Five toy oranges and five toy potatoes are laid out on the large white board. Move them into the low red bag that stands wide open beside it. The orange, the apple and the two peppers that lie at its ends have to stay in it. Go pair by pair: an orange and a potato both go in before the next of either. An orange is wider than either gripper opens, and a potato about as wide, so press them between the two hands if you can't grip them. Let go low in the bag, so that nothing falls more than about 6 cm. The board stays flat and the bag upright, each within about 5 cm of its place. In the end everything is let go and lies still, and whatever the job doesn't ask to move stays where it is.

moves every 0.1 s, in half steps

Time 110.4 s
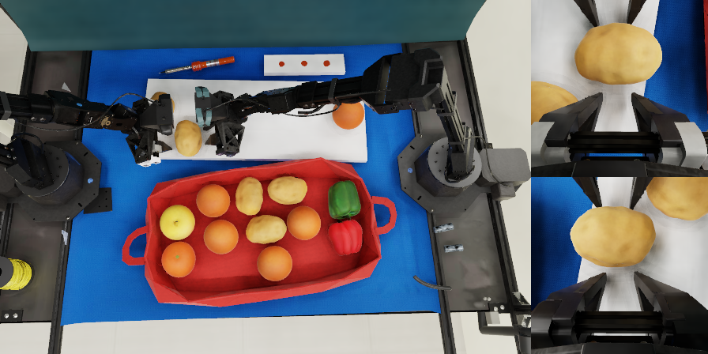C572 R468740355434575500492493599033 L447740351539591512517505402035

R470496491 L532498502
R470488494 L534492504
R481464497 L522476503
R488440499 L515462503
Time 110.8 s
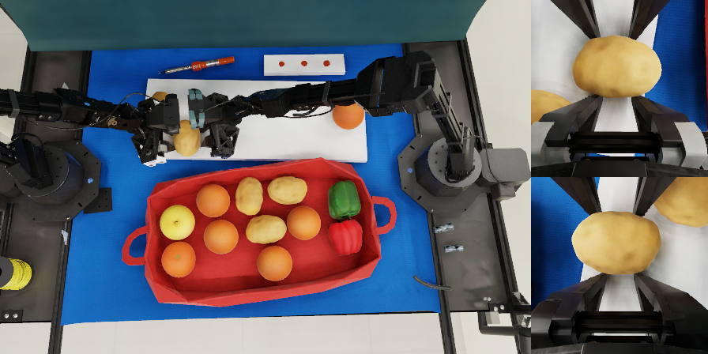C572 R465740354436577499491494599033 L449740351537592511517505402035

R490410500 L514436500
R488382499503500507500 L513418502
R488382499503500509500 L512422503
R488396499503498509500 L512432503
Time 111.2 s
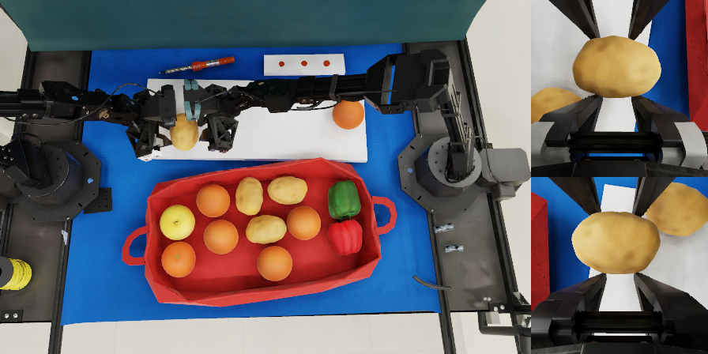C572 R466729354437578499491494599033 L449730351538592511516505401035

R488450499502498508500 L512460503
R487494501502500508500 L512484503
R489500502502502508500 L512492503
R490498500500502507500 L515492503
